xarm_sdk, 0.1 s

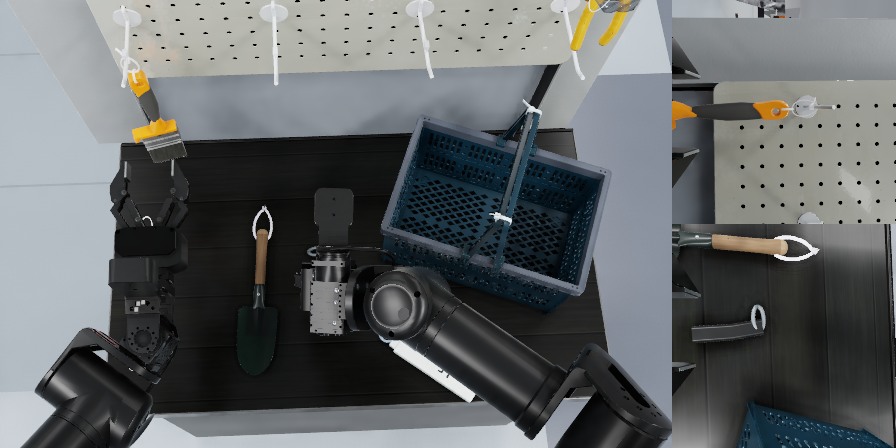R 468 -24 95, 34 -1 -94, -2 -100 0, 47. L 575 192 281, 99 -3 14, -3 -100 0, 53. Camera 147 -12 1186, 35 -2 -94, -7 -100 0
right.set_servo_cartesian([467.8, -24.3, 94.9, 179.8, -20.0, -1.0])
right.set_gripper_position(365)
left.set_servo_cartesian([575.1, 191.9, 281.5, 1.1, -82.2, 177.1])
left.set_gripper_position(417)

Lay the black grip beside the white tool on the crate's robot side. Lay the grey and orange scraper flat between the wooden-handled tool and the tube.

right.set_servo_cartesian([474.1, -23.4, 85.5, 180.4, -20.0, -0.9])
right.set_gripper_position(357)
left.set_servo_cartesian([586.0, 190.7, 283.7, 0.4, -82.1, 177.5])
left.set_gripper_position(410)
